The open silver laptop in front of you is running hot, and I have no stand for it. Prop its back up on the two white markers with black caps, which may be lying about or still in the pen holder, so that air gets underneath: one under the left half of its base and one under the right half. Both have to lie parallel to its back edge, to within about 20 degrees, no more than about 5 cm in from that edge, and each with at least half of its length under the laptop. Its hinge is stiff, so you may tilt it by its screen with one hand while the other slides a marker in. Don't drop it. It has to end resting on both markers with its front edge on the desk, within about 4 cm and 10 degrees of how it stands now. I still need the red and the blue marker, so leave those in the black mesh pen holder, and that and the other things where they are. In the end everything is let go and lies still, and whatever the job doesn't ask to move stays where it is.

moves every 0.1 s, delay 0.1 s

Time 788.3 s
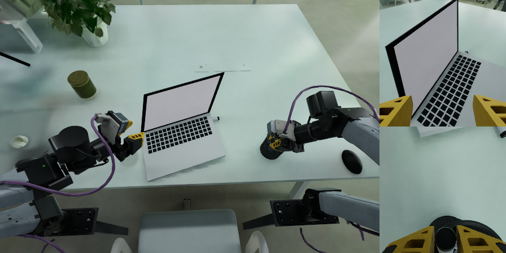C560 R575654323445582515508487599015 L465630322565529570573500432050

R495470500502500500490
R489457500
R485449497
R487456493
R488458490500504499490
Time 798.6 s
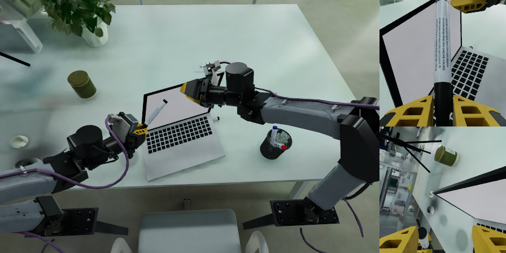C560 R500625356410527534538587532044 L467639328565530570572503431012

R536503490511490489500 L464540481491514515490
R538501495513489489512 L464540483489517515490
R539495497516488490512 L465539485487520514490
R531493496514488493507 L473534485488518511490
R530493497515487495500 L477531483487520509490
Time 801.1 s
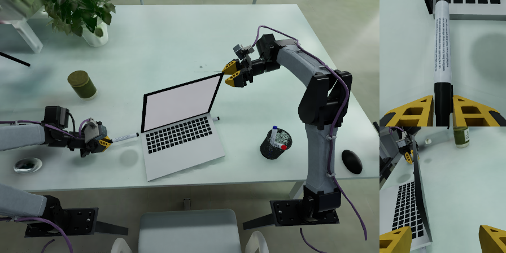C560 R536637383405528487493522597056 L428673329570567524531501405012

R477504476496490504500 L501501495
R475504478493492504500 L500501498
R479504482491494504500 L500500499
R486505485490496503500
R490505489490497503500
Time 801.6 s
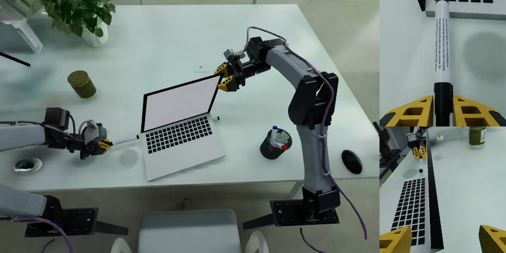C560 R528639379407529478482516597056 L428673328571567521531498405012

R491504490490497503500
R490503489490497503500
R489503487489497503500
R489503486489497503500
R491502488489498503500
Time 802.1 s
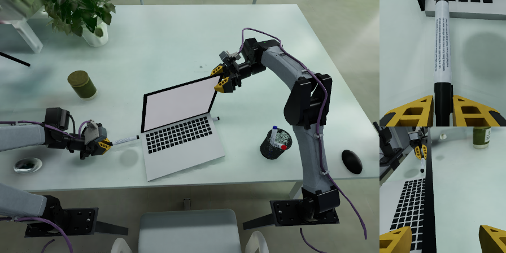C560 R525640378407529475479515597056 L428673327571567521531498405012

R494502490489499503500
R497501491489499503500
R498501492489500503500
R498501492489500503500
R498501492489500503500
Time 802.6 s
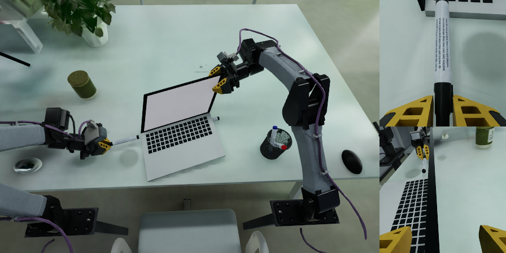C560 R524640377408529474478516596056 L428673327571567521531498405012

R499502492490499502500
R499502493492499502500
R499502495494500501500
R500499497
R500497499
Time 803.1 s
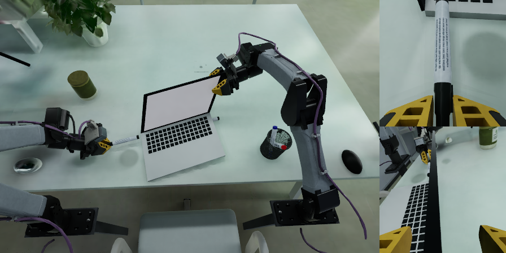C560 R523642375407524471477525594056 L428673327571567521531498405012

R500494501
R500493502504500500500
R500493502504500500500
R500493502504500500500
R500493502504500500500
R500493501503500500500
R500494501503500500500
R500494501503500500500
R500494501
R500494501
R500495500
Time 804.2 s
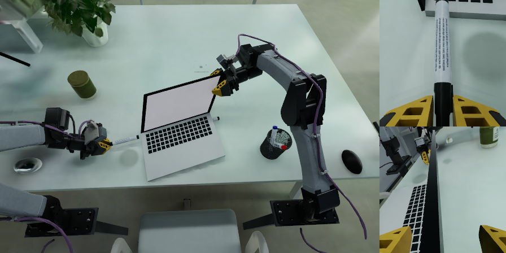C560 R523642375407523471477525594056 L428673327571567521531498405012

R501497500
hold
hold
R501502499
R501502499
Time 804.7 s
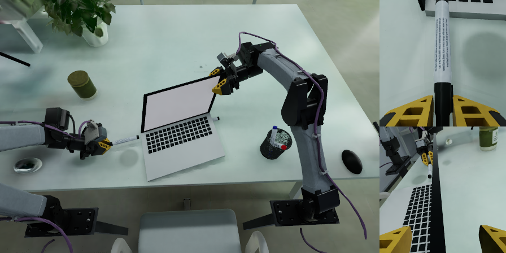C560 R523640375407523472477524594056 L428673327571567521531498405012

R501502497499499499474
R502501494499499499474
R502500495499499500487
R502501495
R501502495498499499470
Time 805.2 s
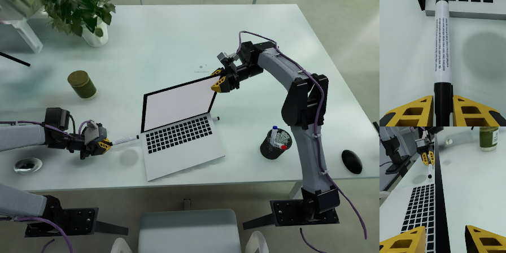C560 R523640375407524472477522595031 L428673327571567521531498405012

R501502496498500499470
R501502497498500500489
R501503498498500499495
R501503498498500499495
R501503498498500499495
R502501496501500502495
R504499495504499505495
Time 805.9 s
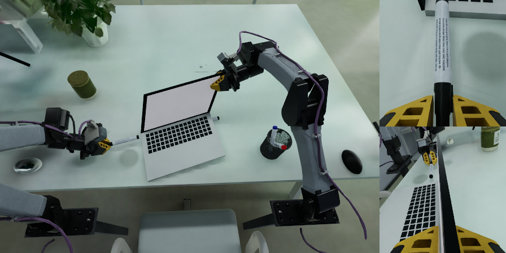C560 R523640374407524471476522595007 L428673327571567521531498405012

R504493493511498510495
R502486494518496515495
R502480492522496516495
R501474491527495517495
R501470487527495516495
